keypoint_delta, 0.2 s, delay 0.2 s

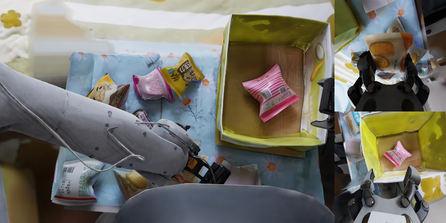R 337 867 157, -62 76 16, 25 0 97, 86. L 23 929 34, 14 99 -2, -57 6 -82, 78. Camera 1054, 0 99 16, 100 0 0

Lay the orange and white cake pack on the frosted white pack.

R500500500 L548500487503499504497500497
